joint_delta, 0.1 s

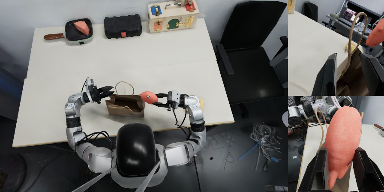R joints -26 -42 -20 -24 45 40 70, 246 -82 224, 18 98 -2, 98 -18 7, 26. L joints -43 48 4 14 -52 48 -70, 323 112 197, 23 -97 -1, -87 -21 44, 28. Camera -38 -23 976, 38 -2 -93, -8 -100 -1

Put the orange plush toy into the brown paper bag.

R503503504503504500501498 L511527511527506484459501
